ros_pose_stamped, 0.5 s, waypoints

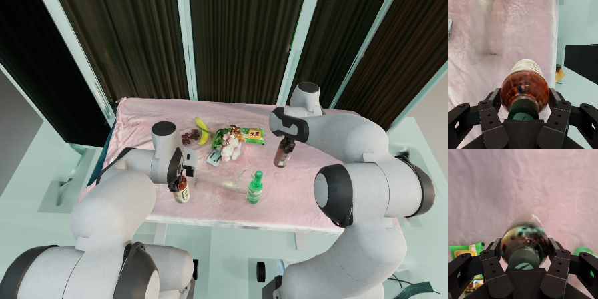R 563 -191 198, 0 0 -100, -100 3 0, 58. L 335 247 198, 0 0 -100, -100 -1 0, 60. Camera -115 42 1098, 57 3 -82, 9 -100 2
right_pose: {position: {x: 0.5632, y: -0.1906, z: 0.1979}, orientation: {x: 0.698, y: -0.716, z: 0.002, w: 0.001}}
right_gripper: {position: 0.0584}
left_pose: {position: {x: 0.3354, y: 0.2465, z: 0.1981}, orientation: {x: 0.712, y: -0.702, z: 0.000, w: 0.000}}
left_gripper: {position: 0.0597}

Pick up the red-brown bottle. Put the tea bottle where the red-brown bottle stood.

right_pose: {position: {x: 0.5589, y: -0.1926, z: 0.2175}, orientation: {x: 0.700, y: -0.715, z: -0.001, w: 0.000}}
right_gripper: {position: 0.0188}
left_pose: {position: {x: 0.3364, y: 0.2428, z: 0.2181}, orientation: {x: 0.713, y: -0.702, z: -0.001, w: 0.000}}
left_gripper: {position: 0.0199}
